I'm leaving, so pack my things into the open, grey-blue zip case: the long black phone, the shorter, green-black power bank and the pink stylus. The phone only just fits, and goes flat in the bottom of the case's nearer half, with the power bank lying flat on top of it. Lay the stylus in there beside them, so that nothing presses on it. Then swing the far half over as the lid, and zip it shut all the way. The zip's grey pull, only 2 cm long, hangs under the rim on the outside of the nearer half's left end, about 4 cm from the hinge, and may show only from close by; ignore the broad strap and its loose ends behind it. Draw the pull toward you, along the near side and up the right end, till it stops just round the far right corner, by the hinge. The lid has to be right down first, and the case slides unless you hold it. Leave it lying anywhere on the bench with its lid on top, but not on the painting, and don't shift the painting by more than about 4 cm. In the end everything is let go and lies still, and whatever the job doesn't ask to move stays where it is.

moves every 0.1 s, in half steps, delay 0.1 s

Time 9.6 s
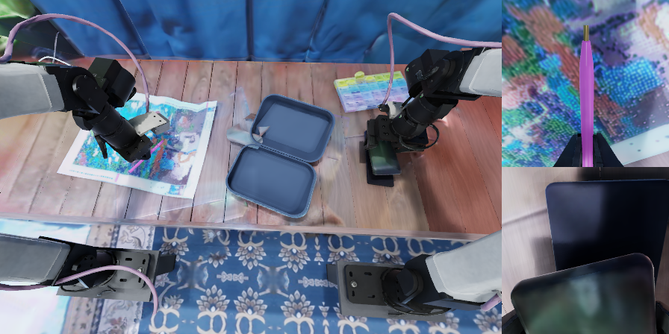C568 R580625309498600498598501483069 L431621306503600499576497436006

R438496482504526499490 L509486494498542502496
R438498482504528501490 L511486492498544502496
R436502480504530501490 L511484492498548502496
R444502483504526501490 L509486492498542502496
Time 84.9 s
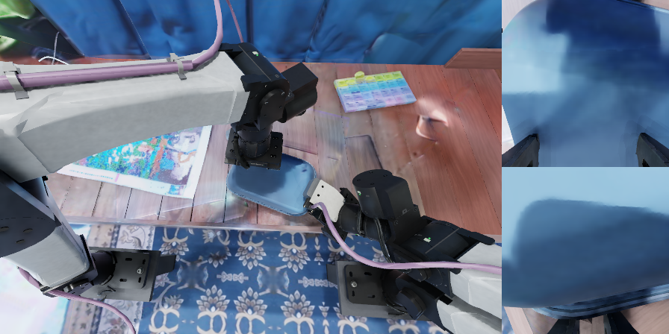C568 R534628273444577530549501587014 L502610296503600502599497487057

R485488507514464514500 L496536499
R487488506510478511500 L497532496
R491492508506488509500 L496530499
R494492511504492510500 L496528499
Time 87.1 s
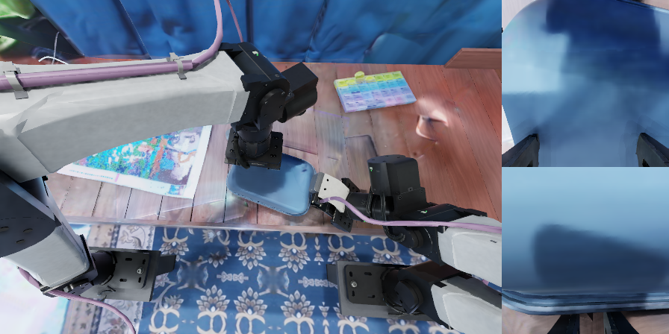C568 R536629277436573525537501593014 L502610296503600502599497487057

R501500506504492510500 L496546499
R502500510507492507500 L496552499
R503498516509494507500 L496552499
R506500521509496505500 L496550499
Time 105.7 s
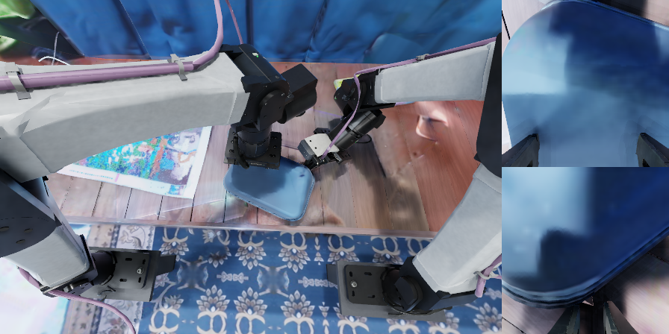C568 R538632302448578466452506588014 L501610297502600503599499488057

R486496511502492502500 L501546496
R482496511502492502500 L504546497
R480496511505492503500 L501546496
R478498514505492505500 L501540496
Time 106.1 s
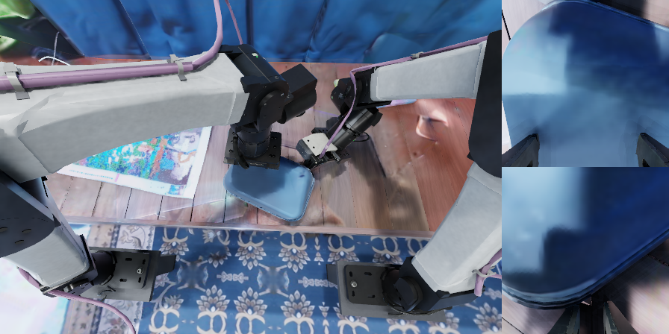C568 R538632302450579464451508587014 L501610297502600503599499488057

R476498514505490505500 L503534495
R476498514505492507500 L503528495
R476498514507492507500 L503522495
R478498514507496507500 L503524495
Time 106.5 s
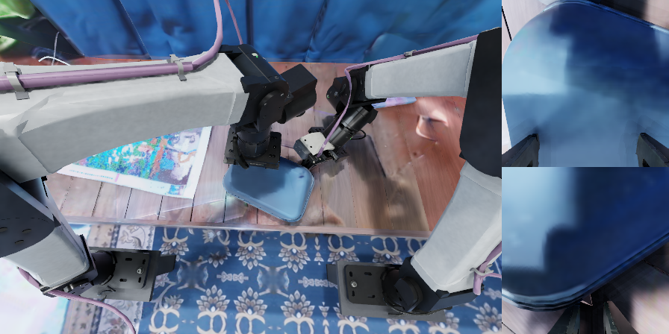C568 R537632302452579461448510585014 L501610297501600504599499488057

R480496515507496507500 L503524495
R483498517507498507500 L503524495
R483498517507498507500 L505524495
R485498517507498507500 L505524495494500499500
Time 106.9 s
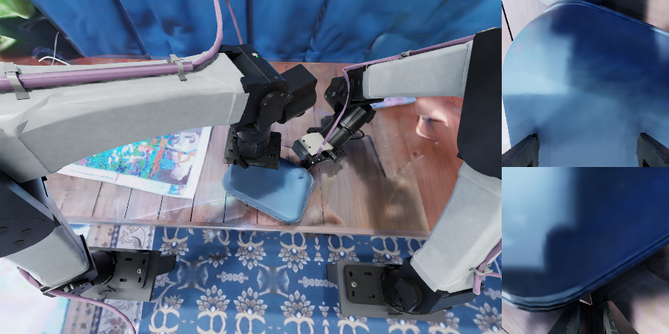C568 R536632302452579461447510584014 L501610297501600504599499488057

R485498517507498507500 L505524495
R485498517507500507500 L505524495
R485498517507500507500 L505524495
R486498516509500507500 L505524495
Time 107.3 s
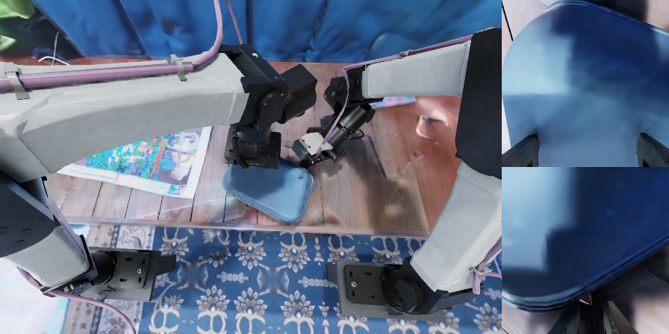C568 R536632302452578460446510584014 L501610297501600504599499488057

R486498516509500507500 L505524495
R486498516509500507500 L507524493
R486498516509500507500 L507524493
R486498516509500507500 L505524495
R486498516509500507500 L505524495
R486498516509500507500 L507524493
R489496510507496507500 L507530493
R492496503505494507500 L507534493
R492496501505492505500 L505536495
R490496502505494505500 L505536495
R486494502505494505500 L507538495
R484494503505496505500 L507536493
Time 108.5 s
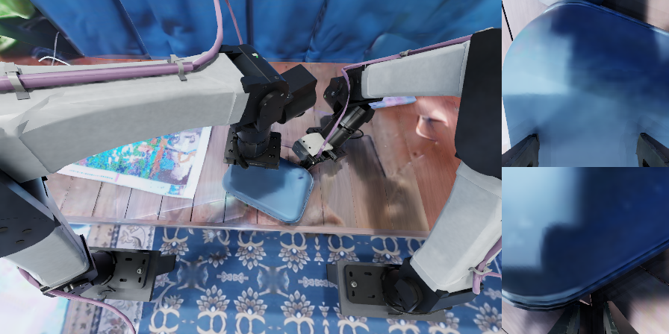C568 R536632302453579460444508583014 L501611297501600504599499488057

R482496503505496505500 L507534493
R482496503505496505500 L507528493
R481494505505496505500 L507522495
R483494507505498507500 L507522495
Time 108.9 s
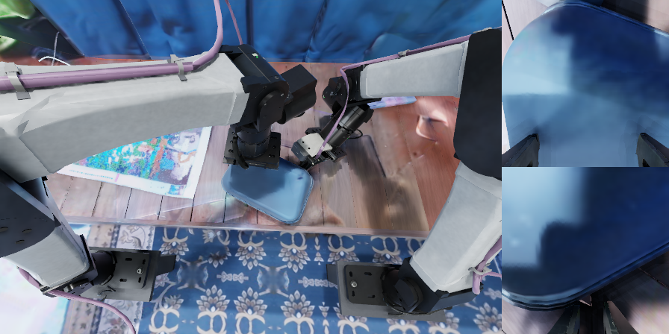C568 R535632302454579459443508582014 L501611297501600504599500488057

R487494508505500507500 L509522494494500499500
R489494510505500507500 L509522494
R489494510505500507500 L509522494
R489494510505500507500 L510522496
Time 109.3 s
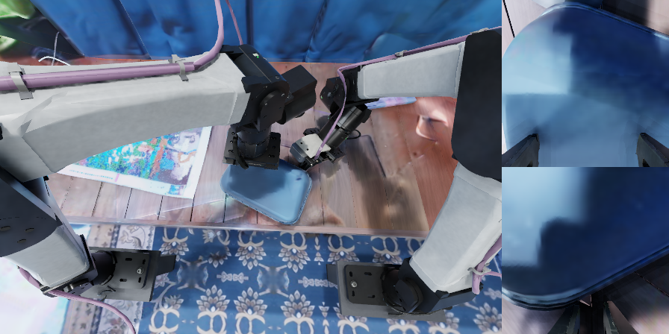C568 R534632302454579459442508581014 L501611297500600503599500488057

R489494510505502507500 L509522494
R489496510505502505500 L509522494
R489496510503502506500 L509522494
R489496510503502506500 L510522496
R489496510503502506500 L510522496
R491496510503502506500 L510522496
R493496509503502506500 L510520496
R495496507 L512520496495500497500
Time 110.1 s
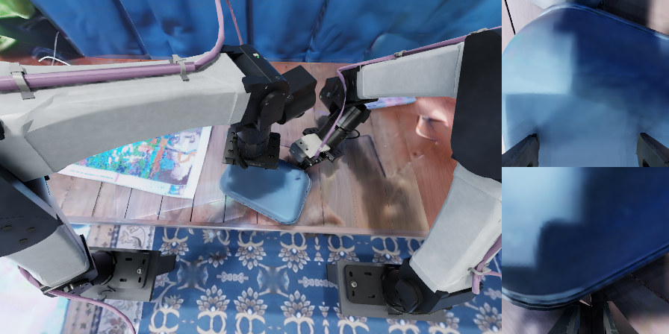C568 R534632302453578459441507581014 L500611297499600503599501488057

R499496506 L512520496495500495500
R501498504 L513520496495500495500
R502498502 L513520496495500495500
R502498502 L513520496495500495500
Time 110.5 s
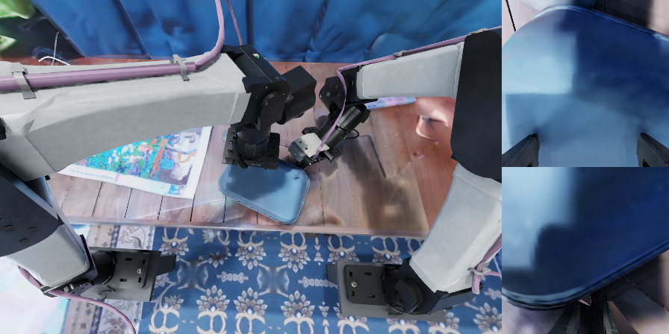C568 R533631302452578460442505581014 L500611297499600503599501488057

R502498502 L513520496495500495500
L513520496495500495500
L513520496495500495500
L513520496495500495500
L513520496495500495500
L513520496495500495500
L513520496495500495500
R511494508503500495500 L513520496495500495500
R521490515507500491500 L513520496495500495500
R537472518506506487512 L513520496495500495500
R555460513503510483512 L513520496495500495500
R579440497496516478529 L510498496495500495500
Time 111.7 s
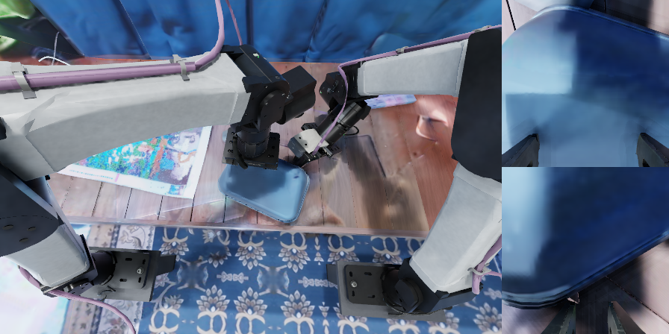C568 R532629305449578463443501582022 L500611297499600503599501488057

R595428484490524473523 L506478497495500495500
R591434473486522474525 L489452494495500495500
R578448467484518474513 L474430490497500494500
R563472465482510475507 L468424491
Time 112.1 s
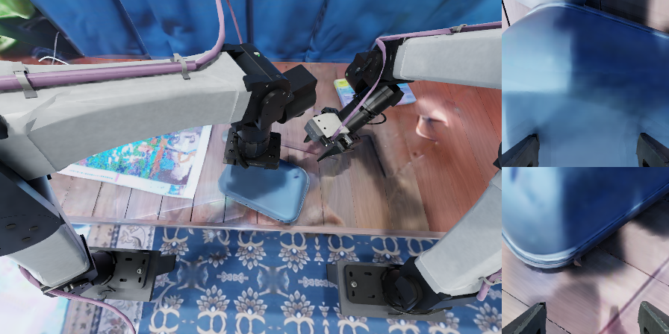C568 R539617308445578471453500589057 L500611296500600501599500488057

R551492465484504474500 L456410491
R543502468486500476500 L453406487503502493500
R542506473490498477500 L451410486503502493500
R540506475492498477500 L451424484
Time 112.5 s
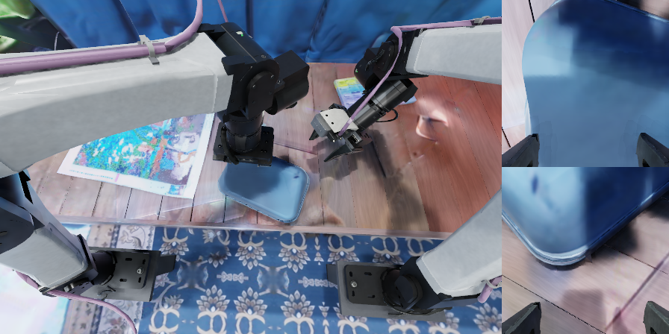C568 R541614307444577470457504590060 L496604296500600500599500489057

R541506477492498477500 L455438485
R541506477492498477500 L464450488
R539508479494498477500 L468452489
R534510482496496478500 L472452488
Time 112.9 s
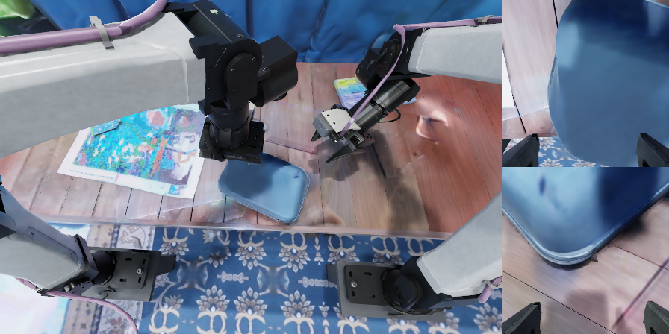C568 R543614305445577469458507590060 L492599295500600499599500489057

R526514486497496482500 L472450488503502495500
R520514489498496486500 L472448490505502495500
R515514491498496490500 L470450491505502495500
R510508496499498494500 L470450491503502495500
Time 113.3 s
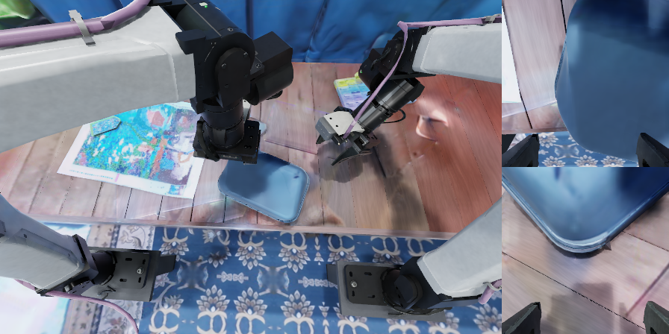C568 R546614304451581467457511590060 L490597294500600499599500489057

R504504499 L474456492
L479460493503500495500
L483462495505500495500
L485462494505500495500
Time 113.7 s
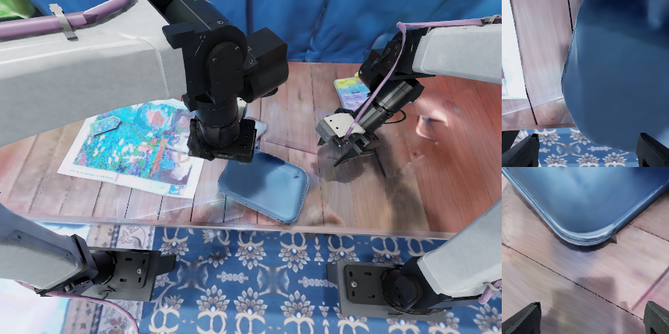C568 R547615303453582467457512589060 L488596294499600499599500489057

L485462494505500495500
L485462494505500495500
L487466494503500495500
L491478497
L496494499
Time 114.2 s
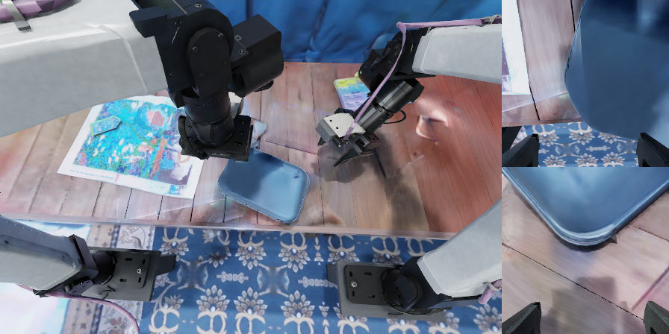C568 R547615303453582467457512589060 L487591293502600501599498489057

hold
L502502502
L502502502
L502502502
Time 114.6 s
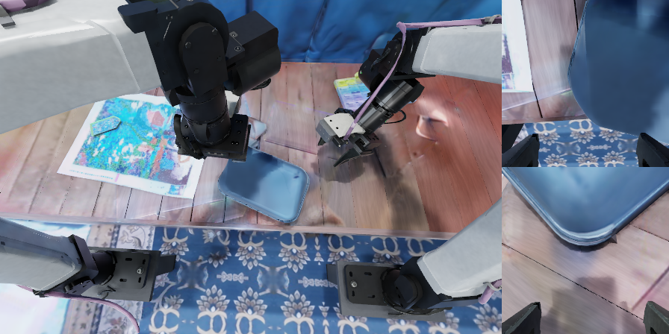C568 R547615303453582467457512589060 L486591293502600500599498489057

L502502502
L502502502
L502502502
L502502502
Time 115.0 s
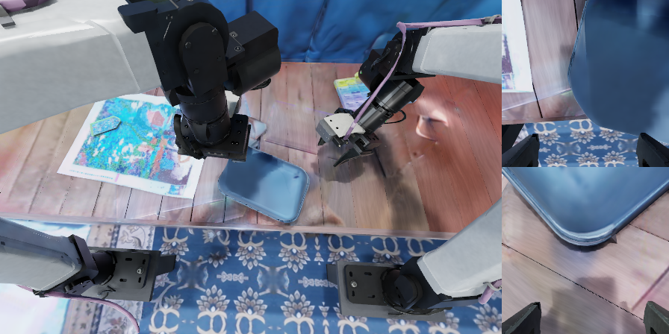C568 R547615303453582467457512589060 L486591293502600500599498488057

L502502502
L502502502
hold
hold
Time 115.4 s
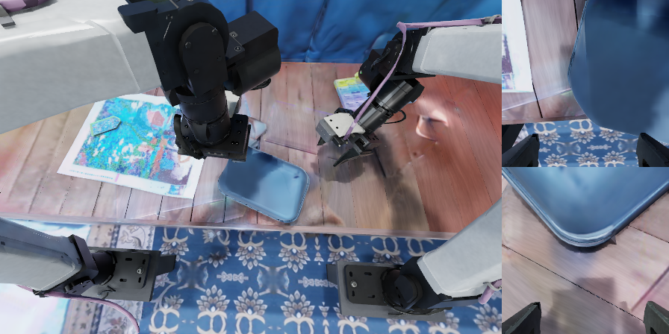C568 R547614303453581467457512589060 L486591293502600500599498488057

hold
hold
L502502502
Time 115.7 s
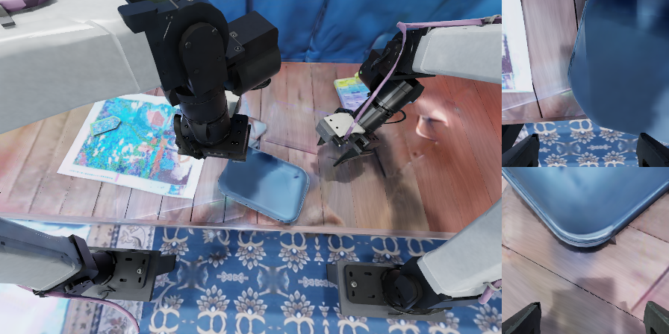C568 R547614303452581467457512589060 L486591293502600500599498488057

done
